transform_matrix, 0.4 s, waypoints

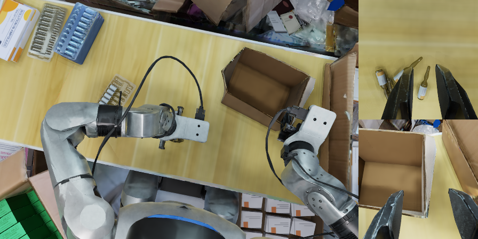R 270 -221 159, 70 -13 -70, -19 -98 0, 46. L 195 25 44, -7 -34 -94, -100 0 7, 21. Camera 154 24 866, 9 1 -100, 18 -98 0
right matrix: 0.687 -0.187 0.702 0.270 -0.133 -0.982 -0.132 -0.221 0.715 -0.002 -0.699 0.159; gripper: 0.046
left matrix: 0.026 -0.997 -0.069 0.195 -0.941 -0.001 -0.339 0.025 0.338 0.074 -0.938 0.044; gripper: 0.021

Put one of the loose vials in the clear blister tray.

right matrix: 0.686 -0.189 0.703 0.270 -0.133 -0.982 -0.134 -0.221 0.715 -0.002 -0.699 0.159
left matrix: -0.158 -0.986 -0.047 0.190 -0.982 0.162 -0.093 0.049 0.100 0.032 -0.995 0.039; gripper: 0.020
